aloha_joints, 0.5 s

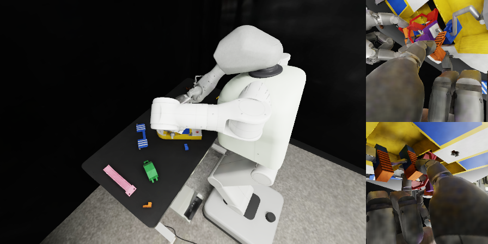R joints 89 -27 -42 71 -94 -38 2, 475 -38 71, 15 40 -90, -79 -49 -35, 18, tips -43 -82 195, -42 -109 196, -24 -79 96, -4 -83 91, 16 -88 80. L joints 102 -26 -51 94 -23 -44 -18, 460 65 93, 9 -55 -83, 80 53 -26, 18, tips -42 81 195, -42 108 195, -25 76 100, -5 79 94, 14 83 85. Camera -22 656 935, 36 -57 -74, -84 -54 0
[1.781, -0.461, -0.884, 1.639, -0.394, -0.777, -0.321, 0.19, -0.042, 0.081, 0.195, -0.042, 0.108, 0.195, -0.025, 0.076, 0.100, -0.005, 0.079, 0.094, 0.014, 0.083, 0.085, 1.561, -0.475, -0.741, 1.236, -1.637, -0.671, 0.038, 0.19, -0.043, -0.082, 0.195, -0.042, -0.109, 0.196, -0.024, -0.079, 0.096, -0.004, -0.083, 0.091, 0.016, -0.088, 0.080]

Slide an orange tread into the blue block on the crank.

[1.766, -0.455, -0.882, 1.627, -0.396, -0.781, -0.315, 0.00, -0.042, 0.081, 0.195, -0.042, 0.107, 0.195, -0.025, 0.076, 0.100, -0.005, 0.079, 0.094, 0.014, 0.083, 0.085, 1.561, -0.475, -0.741, 1.236, -1.637, -0.671, 0.039, 0.07, -0.043, -0.082, 0.195, -0.042, -0.109, 0.196, -0.024, -0.079, 0.096, -0.004, -0.083, 0.091, 0.016, -0.088, 0.080]
